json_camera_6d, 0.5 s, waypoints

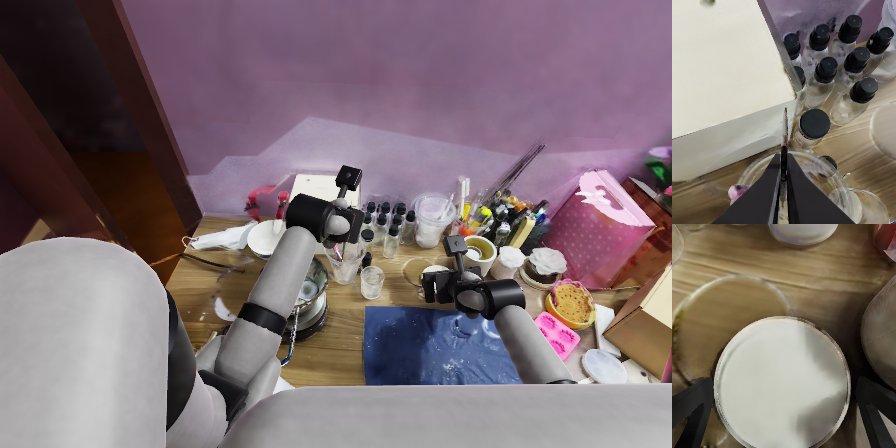R 257 138 802, -10 5 99, 99 -10 11, 89. L 27 -3 737, 29 3 96, 91 29 -29, 4. Base. Camera 686, -1 -70 -71
{"right": {"position": [0.257, 0.138, 0.802], "rotation": [-0.110, -0.993, 0.038, 0.989, -0.105, 0.107], "gripper": 0.089}, "left": {"position": [0.027, -0.003, 0.737], "rotation": [0.286, -0.957, -0.053, 0.912, 0.289, -0.291], "gripper": 0.004}, "base": [0.000, 0.000, 0.000]}

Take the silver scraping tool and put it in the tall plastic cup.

{"right": {"position": [0.255, 0.132, 0.804], "rotation": [-0.110, -0.993, 0.038, 0.989, -0.105, 0.107], "gripper": 0.090}, "left": {"position": [0.027, -0.003, 0.737], "rotation": [0.282, -0.958, -0.051, 0.915, 0.285, -0.285], "gripper": 0.000}, "base": [0.000, 0.000, 0.000]}
